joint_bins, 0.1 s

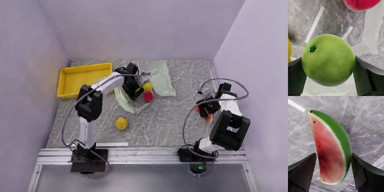R joints -25 83 53 -48 -19 -55, 248 -389 71, 30 20 -93, 54 -84 0, 65. L joints -30 118 95 -49 10 25, 372 77 74, 18 -30 -94, -84 -55 2, 76. Camera -177 8 952, 52 -1 -85, -1 -100 1

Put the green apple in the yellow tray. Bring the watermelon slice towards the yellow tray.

128 128 128 128 128 128 173 128 127 127 129 128 128 204
